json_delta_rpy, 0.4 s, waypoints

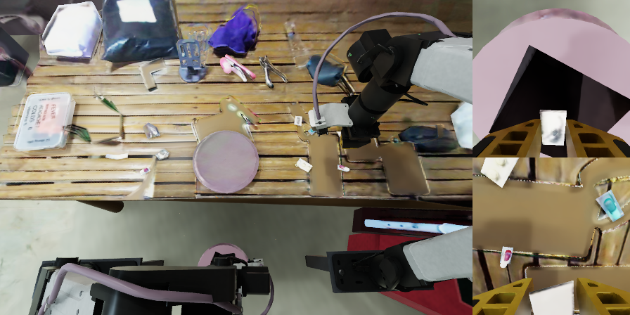R 296 -265 548, -1 0 -100, 100 0 -1, 29. L -11 28 296, 0 0 -100, -100 -10 0, 16. Camera 49 1 1037, 37 -2 -93, -3 -100 1

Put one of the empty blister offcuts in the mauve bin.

{"right": {"position": {"x": 0.0, "y": -0.1, "z": 0.0}, "grip": 0.29}, "left": {"position": {"x": -3.7, "y": 9.4, "z": -9.5}, "rotation": {"roll": 1.2, "pitch": -0.1, "yaw": 0.5}, "grip": 0.15}}
